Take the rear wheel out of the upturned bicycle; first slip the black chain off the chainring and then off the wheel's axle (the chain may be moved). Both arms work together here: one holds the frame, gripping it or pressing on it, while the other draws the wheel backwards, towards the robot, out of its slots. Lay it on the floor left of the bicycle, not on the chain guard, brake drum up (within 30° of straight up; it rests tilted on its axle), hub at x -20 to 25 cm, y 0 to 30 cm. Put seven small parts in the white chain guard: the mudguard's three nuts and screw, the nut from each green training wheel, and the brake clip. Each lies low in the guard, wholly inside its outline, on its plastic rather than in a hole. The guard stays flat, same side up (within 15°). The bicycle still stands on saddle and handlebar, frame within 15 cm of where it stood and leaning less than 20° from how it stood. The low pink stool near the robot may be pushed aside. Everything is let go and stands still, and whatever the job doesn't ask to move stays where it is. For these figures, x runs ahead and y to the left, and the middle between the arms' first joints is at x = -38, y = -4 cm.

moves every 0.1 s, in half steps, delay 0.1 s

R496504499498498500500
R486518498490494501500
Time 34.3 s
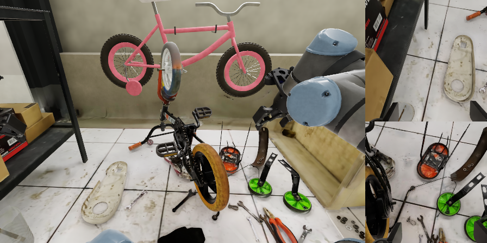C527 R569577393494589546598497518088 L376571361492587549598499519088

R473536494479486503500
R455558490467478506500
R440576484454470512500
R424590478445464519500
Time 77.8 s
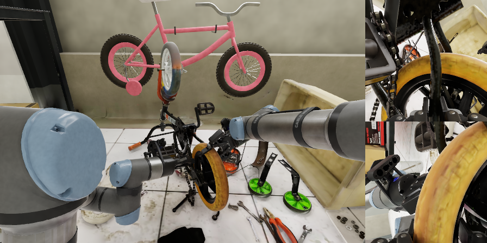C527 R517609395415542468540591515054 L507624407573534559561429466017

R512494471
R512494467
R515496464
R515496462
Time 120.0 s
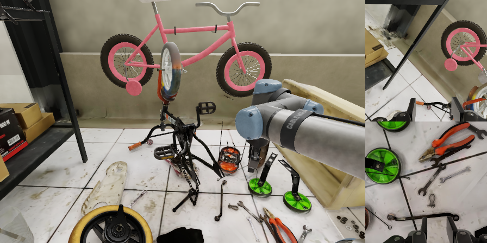C527 R561618389500600500467500405028 L400492384483555582569448550048

R508500499
R504500501
hold
hold
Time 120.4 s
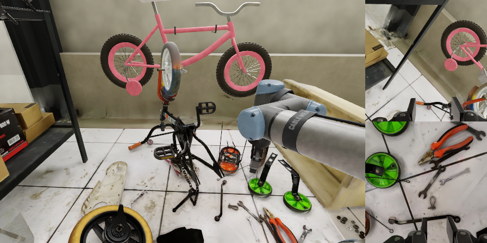C527 R562618388500600500465500406028 L400492384483555582569448550048

R500512502
R495542509
R492586515
R489634519
R492672515
R497692504
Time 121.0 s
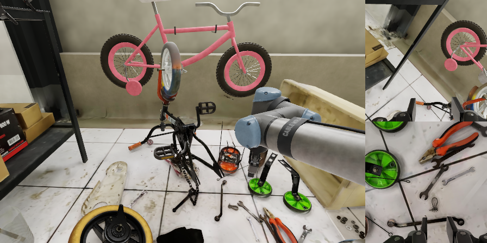C527 R561627390500600500465500406028 L400492384483555582569448550048

R503692492
R508674483
R509634481
R506590485
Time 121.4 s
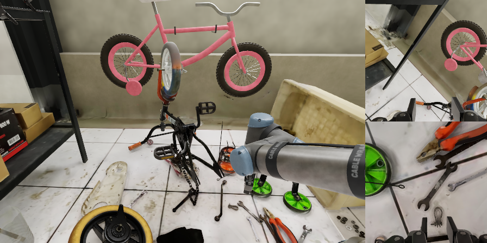C527 R561649390500600500465500406028 L400492384483555582569448550048

R506552489
R503528494
R501514496
R500506498
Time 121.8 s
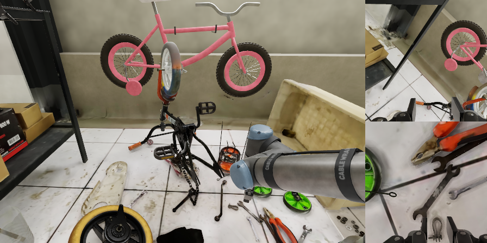C527 R562658388500600500465500406028 L400492384483555582569448550048

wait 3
R492508503
R485514504
R481518508
R477520507
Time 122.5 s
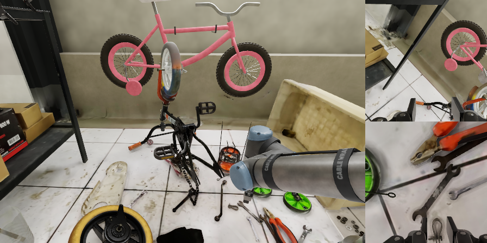C527 R562659388500600500465500406028 L400492384483555582569448550048

R477520507
R479518507
R479518507
R481516508
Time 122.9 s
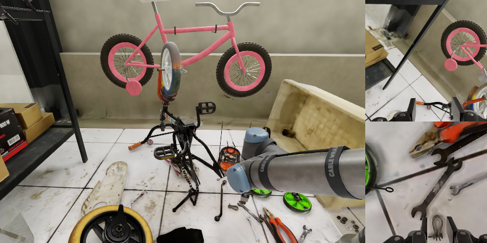C527 R559661389500600500465500406028 L400492384483555582569448550048

R483514506
R483514506
R485512504
R487510504
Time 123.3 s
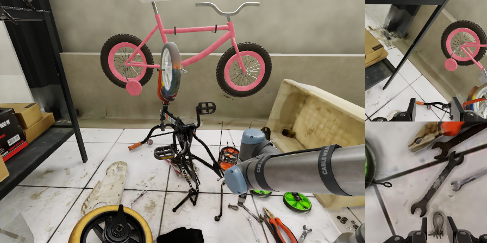C527 R557663390500600500465500406028 L400492384483555582569448550048

R487510504
R490508503
R490508503
R492508503
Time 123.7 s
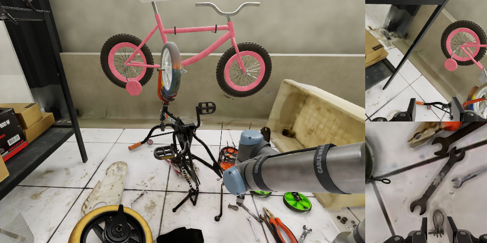C527 R556664391500600500465500406028 L400492384483555582569448550048

R492508503
R492506503
R492506503
R492506503
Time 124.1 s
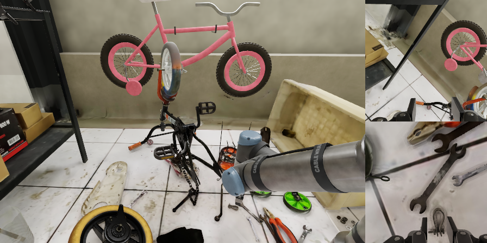C527 R555665391500600500465500406028 L400492384483555582569448550048

R492506503
R492506503
R492506503
R492504503
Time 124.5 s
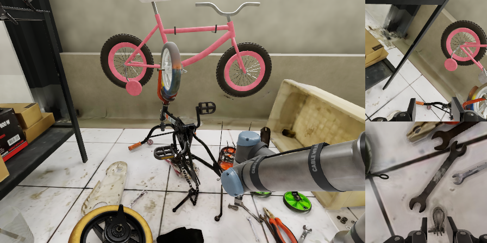C527 R554666391500600500465500406028 L400492384483555582569448550048

R492504503
R494504503
R494504501
R496502501
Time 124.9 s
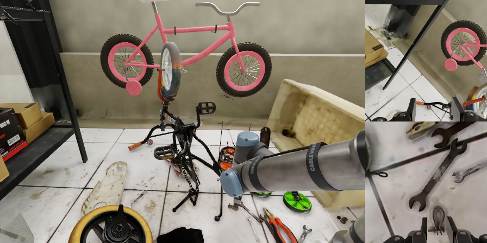C527 R554666391500600500465500406028 L400492384483555582569448550048

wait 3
R499506494
R498514488
R498522488
R500528488
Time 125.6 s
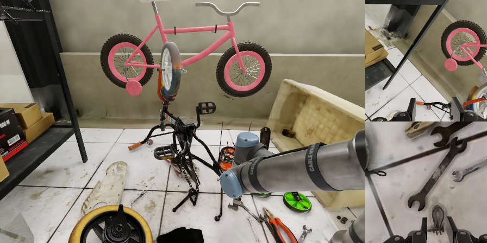C527 R553667391500600500465500406028 L400492384483555582569448550048

R499530492
R499528496
R500526498
R500524498
